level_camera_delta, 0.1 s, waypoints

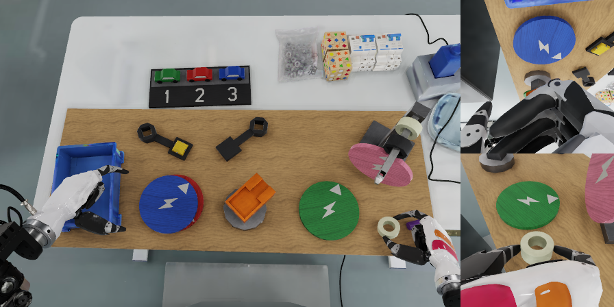R 309 815 128, -65 65 39, 52 0 86, 43, tips -25 113 190, -27 174 197, -32 130 140, -50 131 138, -69 135 136. L -233 697 169, 68 73 4, -1 -5 100, 101, tips 26 90 191, 28 202 196, 33 132 139, 50 134 137, 68 137 135. Camera 875, -4 94 35, 100 4 0

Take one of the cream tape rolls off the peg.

R500520501500501501457t500499500i500501500
